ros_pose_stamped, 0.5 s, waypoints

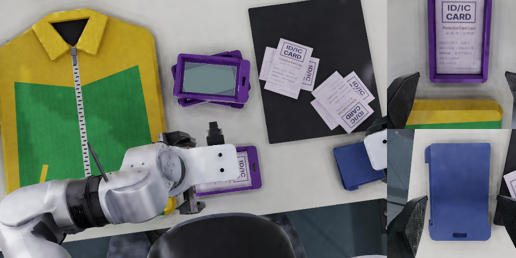R 159 -272 30, -8 42 -91, 99 15 -2, 67. L 168 0 40, -1 -34 -94, -100 0 1, 82. Camera 93 17 987, 15 -2 -99, -14 -99 0
right_pose: {position: {x: 0.1594, y: -0.2718, z: 0.0301}, orientation: {x: -0.638, y: -0.739, z: -0.135, w: 0.169}}
right_gripper: {position: 0.0670}
left_pose: {position: {x: 0.1681, y: -0.0001, z: 0.0404}, orientation: {x: 0.698, y: -0.695, z: 0.116, w: 0.125}}
left_gripper: {position: 0.0822}

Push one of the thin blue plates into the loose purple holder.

right_pose: {position: {x: 0.1582, y: -0.2707, z: 0.0236}, orientation: {x: -0.636, y: -0.740, z: -0.133, w: 0.170}}
right_gripper: {position: 0.0677}
left_pose: {position: {x: 0.1682, y: 0.0000, z: 0.0403}, orientation: {x: 0.699, y: -0.695, z: 0.116, w: 0.125}}
